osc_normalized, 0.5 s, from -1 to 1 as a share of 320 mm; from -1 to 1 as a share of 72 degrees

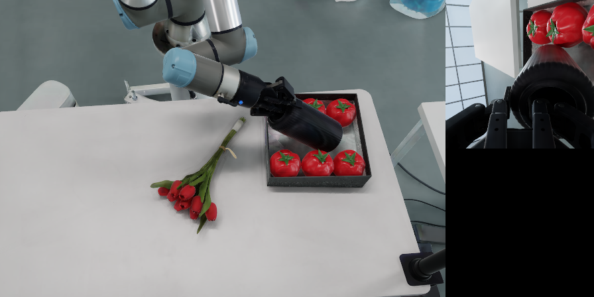R 273 435 191, -36 81 -46, 18 -43 -89, 24. Camera 834 496 973, -44 -19 -88, -41 91 1

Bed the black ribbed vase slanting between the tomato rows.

[0.019, -0.038, -0.037, 0.077, 0.035, 0.002, 1.00]
